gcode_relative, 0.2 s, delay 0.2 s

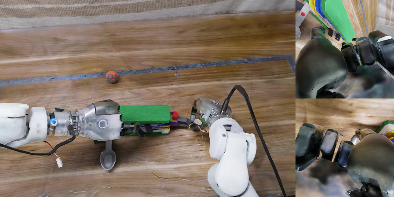R 505 -160 44, 19 29 -94, -83 55 0, 0, tips -3 -155 237, -5 -159 236, 5 -144 145, 30 -140 147, 46 -147 132. L 476 52 124, 58 -27 -77, -4 -95 31, 57, tips -52 132 236, -51 201 234, -22 150 141, 1 149 140, 15 160 128. Camera 29 42 881, 57 -9 -82, -15 -99 0

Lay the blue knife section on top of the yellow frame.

T2 G91 G1 X7.0 Y21.6 Z-9.2 A-0.3 B-0.1 C0.3 S56.1
